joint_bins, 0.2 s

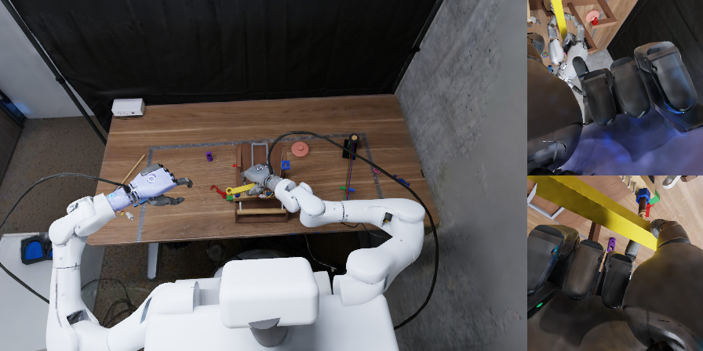R joints 2 -55 -85 -143 -16 -53 19, 453 54 185, 4 21 -98, -97 -22 -9, 20, tips -58 -152 235, -56 -179 235, -27 -148 136, -6 -149 133, 15 -156 127. L joints 88 56 -51 -119 2 -55 -36, 351 242 374, 27 -36 -89, 73 -53 44, 36, tips -56 149 230, -55 194 230, -23 156 128, -5 159 123, 14 165 116. Camera -113 17 1304, 48 -2 -87, -4 -100 0

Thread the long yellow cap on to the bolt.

119 138 126 128 122 101 119 0 128 128 128 128 128 128 128 128 128 128 128 128 128 128 128 129 126 129 140 128 133 127 106 128 128 128 128 128 128 128 128 128 128 128 128 128 128 128
